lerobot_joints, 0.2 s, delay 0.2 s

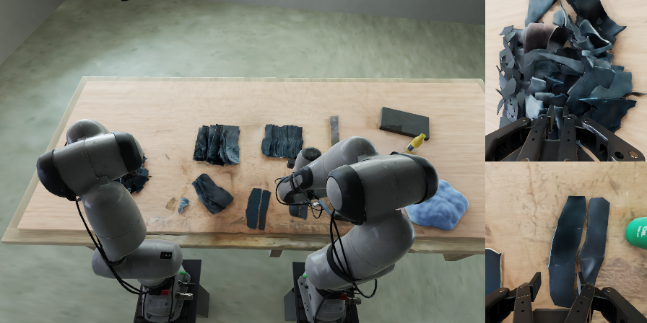R joints 14 2 -1 -163 1 164 17, 352 -227 44, 0 1 -100, -11 -99 -1, 58. L joints 1 16 29 -142 49 165 -21, 434 583 65, 6 39 -92, 4 -92 -39, 18. Camera -174 -15 1178, 53 2 -85, 2 -100 -1
{"right_j1.pos": 13.9, "right_j2.pos": 1.9, "right_j3.pos": -1.1, "right_j4.pos": -162.7, "right_j5.pos": 1.2, "right_j6.pos": 164.4, "right_j7.pos": 17.2, "right_grip.pos": 65, "left_j1.pos": 0.8, "left_j2.pos": 16.2, "left_j3.pos": 29.4, "left_j4.pos": -142.0, "left_j5.pos": 49.2, "left_j6.pos": 165.3, "left_j7.pos": -20.8, "left_grip.pos": 20}

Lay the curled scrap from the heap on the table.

{"right_j1.pos": 14.2, "right_j2.pos": -6.4, "right_j3.pos": -1.1, "right_j4.pos": -164.7, "right_j5.pos": 0.3, "right_j6.pos": 158.0, "right_j7.pos": 18.4, "right_grip.pos": 64, "left_j1.pos": 0.0, "left_j2.pos": 6.4, "left_j3.pos": 28.5, "left_j4.pos": -144.9, "left_j5.pos": 47.1, "left_j6.pos": 157.9, "left_j7.pos": -17.3, "left_grip.pos": 0}
